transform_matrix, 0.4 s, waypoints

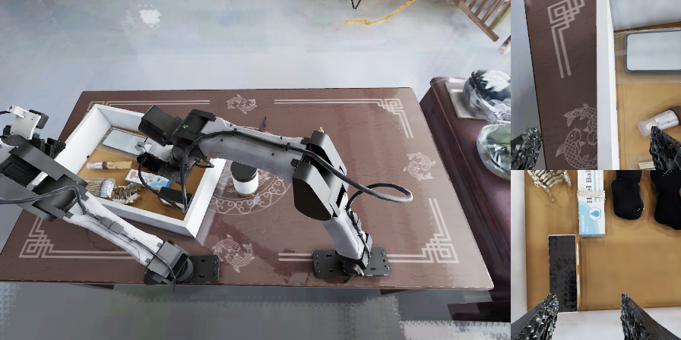R 230 232 156, 18 43 -88, 93 -35 2, 49. L 355 628 151, 67 -5 -74, -31 -93 -21, 80. Camera -119 13 746, 50 1 -87, -4 -100 -3
right matrix: 0.306 0.935 0.179 0.230 0.829 -0.354 0.432 0.232 0.467 0.016 -0.884 0.156; gripper: 0.049
left matrix: 0.677 -0.309 0.668 0.355 -0.372 -0.927 -0.052 0.628 0.635 -0.214 -0.742 0.151; gripper: 0.080

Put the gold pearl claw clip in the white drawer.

right matrix: 0.537 0.801 0.264 0.276 0.724 -0.599 0.344 0.110 0.433 0.006 -0.901 0.186; gripper: 0.060
left matrix: 0.679 -0.307 0.667 0.356 -0.368 -0.928 -0.053 0.628 0.635 -0.210 -0.743 0.152
